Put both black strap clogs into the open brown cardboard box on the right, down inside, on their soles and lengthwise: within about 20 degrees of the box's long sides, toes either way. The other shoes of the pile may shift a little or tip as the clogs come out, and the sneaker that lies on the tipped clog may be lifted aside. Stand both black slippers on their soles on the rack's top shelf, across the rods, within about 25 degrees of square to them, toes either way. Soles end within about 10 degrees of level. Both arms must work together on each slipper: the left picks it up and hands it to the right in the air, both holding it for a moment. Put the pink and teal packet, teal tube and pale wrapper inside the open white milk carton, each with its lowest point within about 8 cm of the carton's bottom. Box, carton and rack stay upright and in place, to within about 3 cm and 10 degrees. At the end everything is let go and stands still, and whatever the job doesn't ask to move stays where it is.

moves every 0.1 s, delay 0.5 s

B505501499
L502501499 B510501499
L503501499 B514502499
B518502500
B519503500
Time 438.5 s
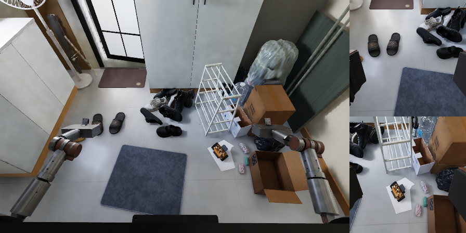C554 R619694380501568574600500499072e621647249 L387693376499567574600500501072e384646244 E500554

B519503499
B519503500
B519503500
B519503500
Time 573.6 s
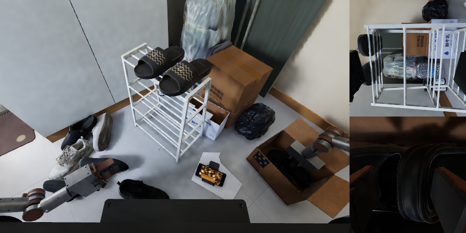C554 R664719338526595516555499417042e681599278 L441664310582501557499600500073e321616260 E500554

R495446498
R496449499
R496463499
R498475500
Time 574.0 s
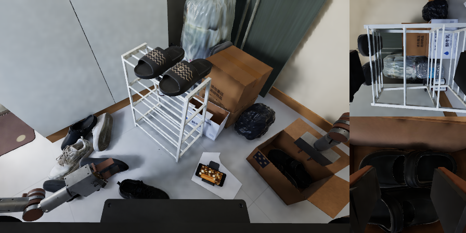C554 R662698337526595516555499417042e688585278 L441664310582501557499600500073e321616260 E500554

R500488501
R500497501
hold
hold
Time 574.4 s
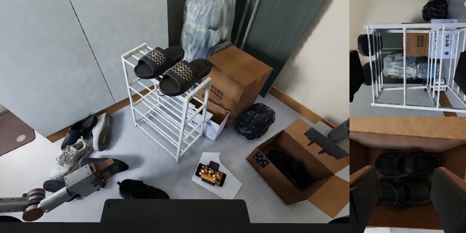C554 R659676335526595517555500417042e692570278 L441664310582501557499600500073e321616260 E500554

hold
hold
hold
hold
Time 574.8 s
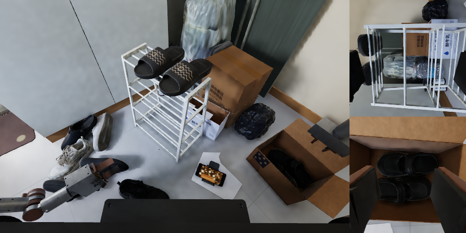C554 R659671335526595517555499417042e692567277 L441664310582501557499600500073e321616260 E500554

hold
hold
hold
hold
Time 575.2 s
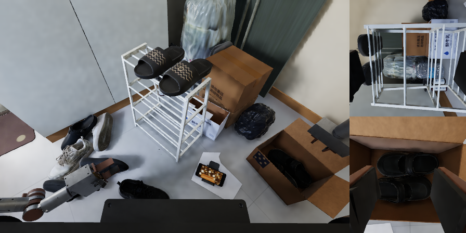C554 R659671335526595517555500417042e692567277 L441664310582501557499600500073e321616260 E500554

hold
hold
hold
hold
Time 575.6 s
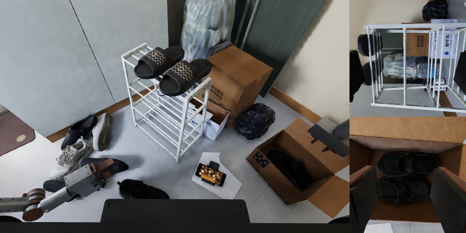C554 R659671335526595517555500417042e692567277 L441664310582501557499600500073e321616260 E500554

done
